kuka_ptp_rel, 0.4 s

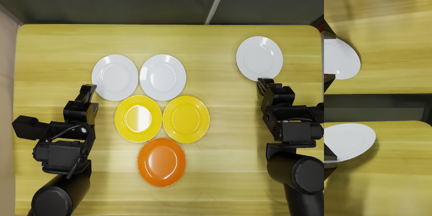R joints 19 -23 3 -112 -110 -10 -46, 402 -303 35, 65 2 -76, -76 -3 -65, 5. L joints 21 26 -23 -129 98 -28 57, 352 194 77, 63 -5 -78, 78 -6 63, 55. Camera 295 4 703, 4 -1 -100, 1 -100 1

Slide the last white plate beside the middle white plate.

R: PTP_REL {A1 4.37, A2 -1.54, A3 5.81, A4 -4.98, A5 2.76, A6 4.60, A7 1.34}
R: GRIP(0.0)
L: PTP_REL {A1 -4.65, A2 -0.72, A3 2.46, A4 -0.21, A5 -0.08, A6 -1.50, A7 5.90}
L: GRIP(100.3)
